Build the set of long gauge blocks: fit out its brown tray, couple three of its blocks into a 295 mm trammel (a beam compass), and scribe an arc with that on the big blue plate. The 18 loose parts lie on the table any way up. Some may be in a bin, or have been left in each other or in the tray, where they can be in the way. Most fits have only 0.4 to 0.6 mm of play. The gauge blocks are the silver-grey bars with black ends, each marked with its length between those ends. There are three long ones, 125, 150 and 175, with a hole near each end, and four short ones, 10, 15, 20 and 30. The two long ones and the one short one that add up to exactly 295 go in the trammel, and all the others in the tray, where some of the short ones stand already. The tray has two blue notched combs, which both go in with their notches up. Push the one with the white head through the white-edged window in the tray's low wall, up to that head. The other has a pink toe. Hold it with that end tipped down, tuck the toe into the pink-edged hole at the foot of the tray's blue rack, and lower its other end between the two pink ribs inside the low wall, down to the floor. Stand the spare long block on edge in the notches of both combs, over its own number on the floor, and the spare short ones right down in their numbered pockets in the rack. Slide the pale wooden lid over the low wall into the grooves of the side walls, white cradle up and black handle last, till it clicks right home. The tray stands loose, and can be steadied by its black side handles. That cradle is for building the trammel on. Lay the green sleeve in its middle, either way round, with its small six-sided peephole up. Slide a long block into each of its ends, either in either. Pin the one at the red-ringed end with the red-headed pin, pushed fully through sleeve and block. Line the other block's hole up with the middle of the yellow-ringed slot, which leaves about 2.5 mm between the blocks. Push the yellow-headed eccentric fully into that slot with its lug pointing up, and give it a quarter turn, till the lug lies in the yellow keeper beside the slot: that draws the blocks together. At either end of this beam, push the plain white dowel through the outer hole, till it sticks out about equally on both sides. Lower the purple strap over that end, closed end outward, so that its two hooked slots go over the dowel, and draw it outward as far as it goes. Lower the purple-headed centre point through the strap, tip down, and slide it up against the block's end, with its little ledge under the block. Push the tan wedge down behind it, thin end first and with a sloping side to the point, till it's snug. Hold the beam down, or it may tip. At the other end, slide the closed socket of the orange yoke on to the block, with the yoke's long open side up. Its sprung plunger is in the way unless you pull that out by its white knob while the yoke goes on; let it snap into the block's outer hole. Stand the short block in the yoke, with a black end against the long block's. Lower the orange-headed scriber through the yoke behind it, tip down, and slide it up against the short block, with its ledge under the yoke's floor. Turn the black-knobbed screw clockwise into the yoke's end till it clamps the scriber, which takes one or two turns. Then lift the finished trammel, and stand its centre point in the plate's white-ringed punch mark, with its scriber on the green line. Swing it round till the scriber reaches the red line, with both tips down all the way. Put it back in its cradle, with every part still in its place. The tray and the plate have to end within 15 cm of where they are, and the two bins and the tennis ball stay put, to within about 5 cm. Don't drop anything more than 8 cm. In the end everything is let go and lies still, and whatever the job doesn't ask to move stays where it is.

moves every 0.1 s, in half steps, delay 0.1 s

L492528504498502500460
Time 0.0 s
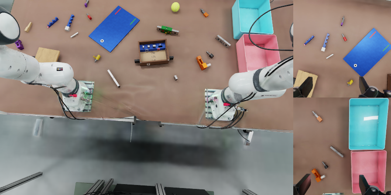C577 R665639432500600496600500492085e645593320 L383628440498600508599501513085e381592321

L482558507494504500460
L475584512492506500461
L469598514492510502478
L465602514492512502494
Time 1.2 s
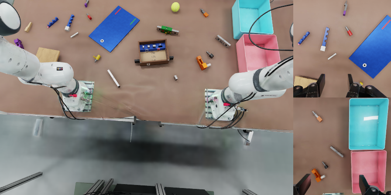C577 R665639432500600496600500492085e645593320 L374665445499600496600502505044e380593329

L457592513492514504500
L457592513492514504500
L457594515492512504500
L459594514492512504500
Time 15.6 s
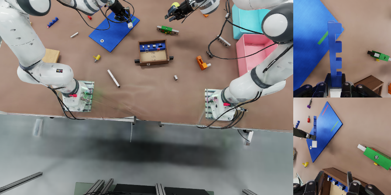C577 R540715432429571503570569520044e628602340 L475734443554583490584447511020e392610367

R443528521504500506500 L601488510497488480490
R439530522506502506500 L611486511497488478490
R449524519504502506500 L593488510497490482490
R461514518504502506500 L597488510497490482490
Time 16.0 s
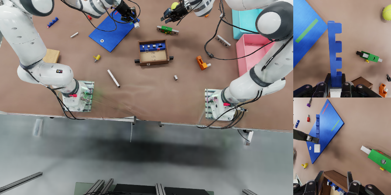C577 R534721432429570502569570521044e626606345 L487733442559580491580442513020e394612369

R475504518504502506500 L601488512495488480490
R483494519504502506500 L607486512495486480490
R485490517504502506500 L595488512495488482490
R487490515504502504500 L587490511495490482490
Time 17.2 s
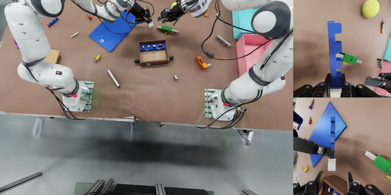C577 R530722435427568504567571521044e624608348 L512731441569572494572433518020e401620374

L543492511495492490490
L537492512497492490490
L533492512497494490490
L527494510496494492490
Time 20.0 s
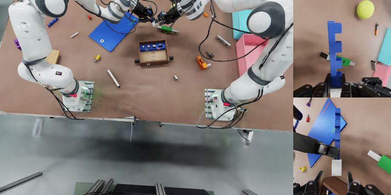C577 R525727433428569504568569522044e621611350 L518730443573568496567429521020e403622376

R473524516
R473522514
R473522514
R473522514
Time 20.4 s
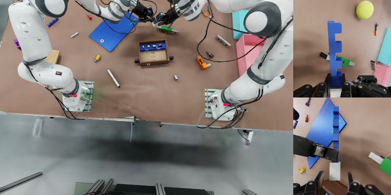C577 R523729434428569504568570522044e620613352 L518730443573568496567429521020e403622375

R475522512 L498502496
R479518511 L498502496
R483516511 L498502496
R485512511 L498502496
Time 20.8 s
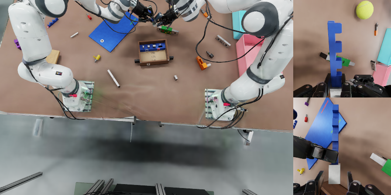C577 R521731434428570504569570522044e619614353 L518730443573568496567429521020e403622375

R487510511 L498502496
R487508511 L498502498
R487508511
R488510509
R492508506
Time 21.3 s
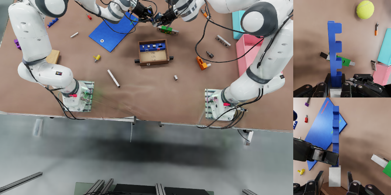C577 R520731435428569504568570521044e618615354 L518730443573568496568429521020e403622375

R496506504
hold
R502496502
R504494500
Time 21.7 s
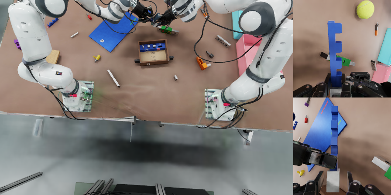C577 R519733436427569504568570521044e618617356 L518730443573568496568429521020e403622375

R504494498
R504496496
R502496496
R502498494
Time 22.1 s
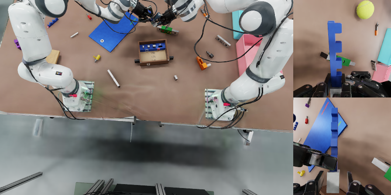C577 R519732436427568505567571521044e618617356 L518730443573568496568429521020e403622375

R502498496
R504498496
R504498496
R504498496
R504498496
R504498496
R504498496
R504498496
R504500496
R504500496
R504502496
R502502498
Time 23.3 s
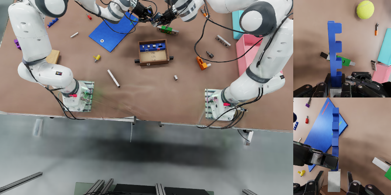C577 R519732436427568505567571522044e618616355 L518730443573568496568429521020e403622375

R502500498
hold
hold
R500500500500502500460
R500500500500502500460
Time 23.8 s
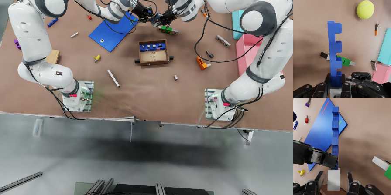C577 R520732435427568504568571522044e618616355 L518730443573568496568429521020e403622375

R500500500500502500460
R500500502500502500473
R502502504500502500480
R502504504500502500481
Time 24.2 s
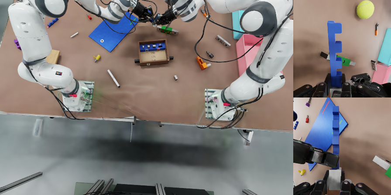C577 R519732435427568504567571522020e618616355 L518730442573569496568429521020e403622375

R502504504500502500481
R502502504
R502504504
R502504504
R502504504
R502504504
R502504504
R502504504
R502504504
R502502504
R502502504
R502502504
R502502504
R502502504
R502502504
R502502504
R502502504
R502502504
R502502504 L500500500500500500524
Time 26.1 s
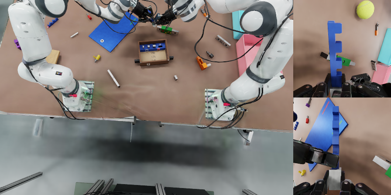C577 R519732435427568505567571521020e618616355 L518730442573569496568430521020e403622375

R502502504 L500500500500500500524
R502502502 L500500500500500500524
R494500494 L500500500500500500514
R481494487498496504490
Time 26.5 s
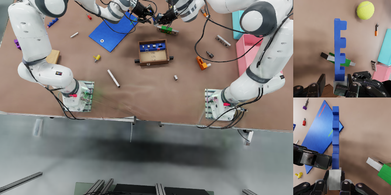C577 R522733437428569507569569520020e619616355 L518730443573569496568430522043e403622375

R477490485498494504490 L502500496
R479490487498494504490 L502500496
R483490489 L502500496
R490492497 L502500496
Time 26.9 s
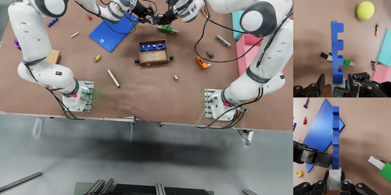C577 R521733436428569505568570520020e618616355 L517730443573569496568430522044e403622375

R494494502 L502500496
R496494504
R498496504
hold
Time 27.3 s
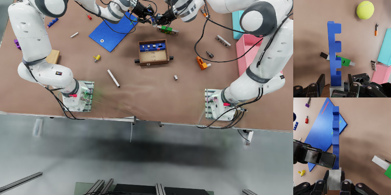C577 R519732435427568505567571521020e618616355 L518730443573568496568429521044e403622375

hold
hold
R502504500
R502504500
R502504500
hold
R502504500
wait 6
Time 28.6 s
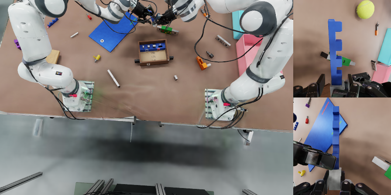C577 R519732435427568505567571521020e618616355 L518730442573569496568430522044e403622375

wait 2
L478480501
L458460503
L438442494496496500494
R500498500 L425432480490492501494
L438444476490492501495
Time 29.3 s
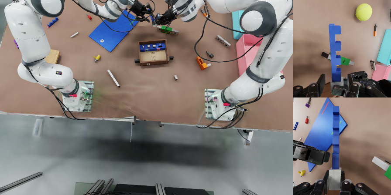C577 R519732435427568505567571521020e618616355 L513726443573569496568430522040e400618373

L449456449482482501500
L462468428474472502500
L476480435478476501500
R502468500 L476486433478476501500
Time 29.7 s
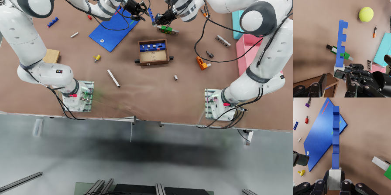C577 R520732435427568505567571521020e618616355 L506719437573568496565432534038e396610365

R502438500 L472488440478474501500
R502422500 L473490448478474501500
R501402490500504498490 L471492446478472501500
R503394480 L471490444476470501500
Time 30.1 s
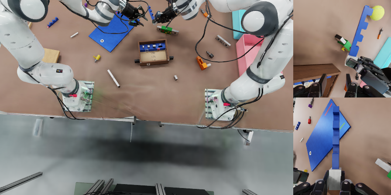C577 R519726437427568504567571523020e619614353 L503719428573569497561438548038e395605358

R506404470498504494490 L475490445478470501500
R510426439499504488490 L472488440478470503500
R513448415499506482490 L472488438476468501500
R515466409499506482490 L475486443478472501500
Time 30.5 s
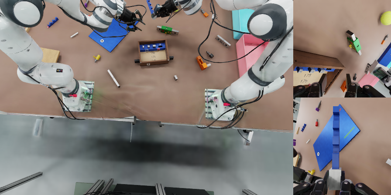C577 R517713434428569505568569523020e620608346 L499719418572569498554445564038e395601351

R516482399501508478490 L475486447480472501500
R518492397503510478490 L477486451482474501500
R520498395505510476490 L479484449480474499500
R521498415503510480490 L486484461484480499500
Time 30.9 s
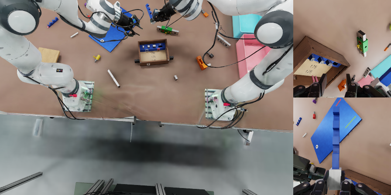C577 R515710421434575506574563523020e620602337 L495719410571570500546453576038e395597342

R523496414505510480490 L488482459484478499500
R523496412505510480490 L489480457484478497500
R522496406505510478490 L489480449480476495500
R521496421505510484490 L493480454484482495500
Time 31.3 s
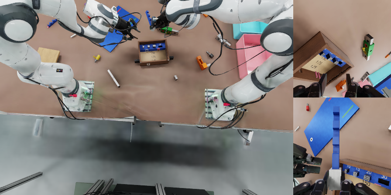C577 R515710408443581508581555522020e620599329 L491720404571571502537461584038e395595335

R521494417505510484490 L493478452484480497500
R521494415507510482490 L493478452484480497500
R523494408507510480490 L493478446482476495500
R519492423505510486490 L499478452486482495500
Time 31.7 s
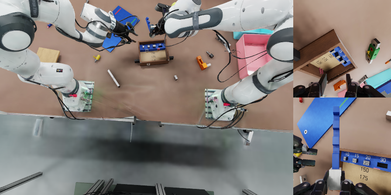C577 R515711396451587510586546521020e621597322 L488720397570571503528469591038e395594327

R517490419505510486490 L499482450486482495500
R519492419507510486490 L499486450484482495500
R519492411507510482490 L499492446482480495500
R517494423505508486490 L503492454486484495500
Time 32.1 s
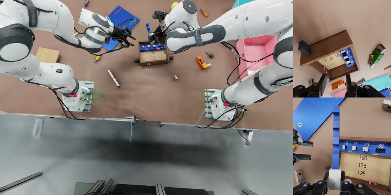C577 R514710384459590514590538520020e623595316 L485721391570571504518477596038e395593319

R517492415505508486490 L503498454488484495500
R517492413505508484490 L505506454486482495500
R516492403505508482490 L503514452484482495500
R513492419503508486490 L508510459488486495500
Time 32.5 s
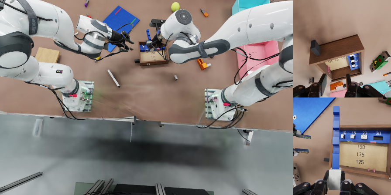C577 R514711372468593517594529519020e624594312 L482724384570572505509484598038e395593315

R513492417505508486490 L508520461488486495500
R515492417505508484490 L508528463488484495500
R514494407507508482490 L508540459488484495500
R511492423505508486490 L510536465492490496500
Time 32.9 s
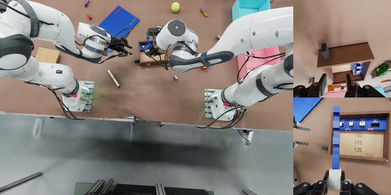C577 R514711360476595518596521517020e625593308 L480729379570571507499492600038e396593315

R505494424507508486490 L512554463490492497500
R504496426507508484490 L514568465490490497500
R501500420507508482490 L514584461486488497500
R498500438503506488490 L518568469488494497500
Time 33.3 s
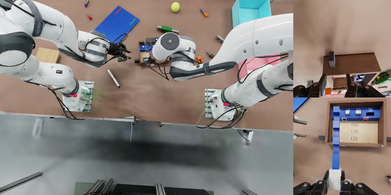C577 R515711348485597522598512515020e625593305 L477736374570571510491495599038e396593319

R494518438503506490490 L525544480490498497500
R492538440503506488490 L528520498496500496500
R493542448501506490490 L533502512
R489564451499504490490 L533494516
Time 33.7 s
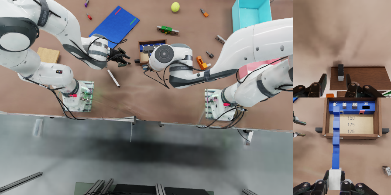C577 R516713338492596525599505513020e624593304 L476744369569572507489501599038e397594329

R488578459500504492490 L533494514
R488578469500504494490 L529496510
R488590475498504496490 L518502503
R487594479 L510504499
